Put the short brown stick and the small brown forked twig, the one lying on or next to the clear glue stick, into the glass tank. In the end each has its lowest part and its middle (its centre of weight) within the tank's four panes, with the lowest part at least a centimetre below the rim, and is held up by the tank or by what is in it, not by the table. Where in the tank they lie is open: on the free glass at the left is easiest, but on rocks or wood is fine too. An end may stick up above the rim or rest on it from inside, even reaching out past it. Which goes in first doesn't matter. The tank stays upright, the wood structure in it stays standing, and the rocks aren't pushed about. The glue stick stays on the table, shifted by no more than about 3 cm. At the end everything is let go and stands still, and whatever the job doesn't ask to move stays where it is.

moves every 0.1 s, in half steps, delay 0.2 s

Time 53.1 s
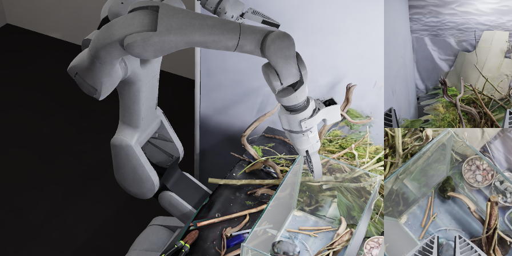C538 R580747519530595505527496404017e473650508 L561722645583536456453500412119e425732701 E500530

done
